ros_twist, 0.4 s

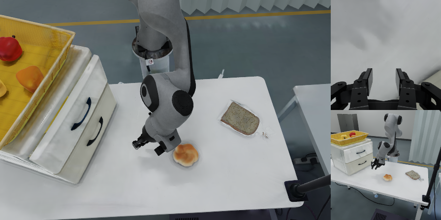R 622 -123 87, -7 -45 -89, 54 -77 35, 33. Camera 939 -54 862, -50 5 -87, 16 99 -3

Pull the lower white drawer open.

twist: {linear: {x: -0.056, y: -0.102, z: 0.049}, angular: {x: -0.60, y: -0.49, z: -0.73}}
gripper: {position: 0.033}
